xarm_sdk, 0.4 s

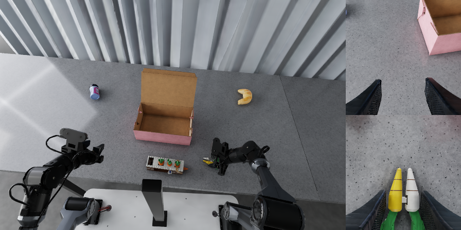R 212 -221 16, 13 48 -87, 97 -24 2, 39. L 190 251 179, 73 -17 -66, -23 -97 -1, 50. Camera -100 -31 834, 56 -1 -83, 3 -100 3
right.set_servo_cartesian([211.8, -221.0, 16.5, 179.0, -30.0, 76.8])
right.set_gripper_position(328)
left.set_servo_cartesian([190.4, 251.5, 178.9, -179.1, -48.8, -14.2])
left.set_gripper_position(424)

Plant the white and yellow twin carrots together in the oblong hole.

right.set_servo_cartesian([211.9, -222.2, 20.2, 178.6, -29.7, 77.2])
left.set_servo_cartesian([190.2, 251.5, 178.7, -179.1, -48.8, -14.3])
left.set_gripper_position(428)
